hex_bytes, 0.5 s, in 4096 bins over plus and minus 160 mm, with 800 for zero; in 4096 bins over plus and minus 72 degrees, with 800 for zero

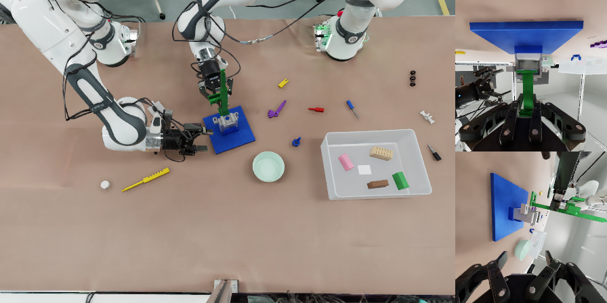R -96 902 378, 94 33 8, 29 -90 33, 86. L -47 878 518, 33 3 -94, 94 2 33, 24. Camera 1022, -3 94 35, 100 4 0

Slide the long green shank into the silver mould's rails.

8008008008008008000008007FF7FC7FD7F8807FFD
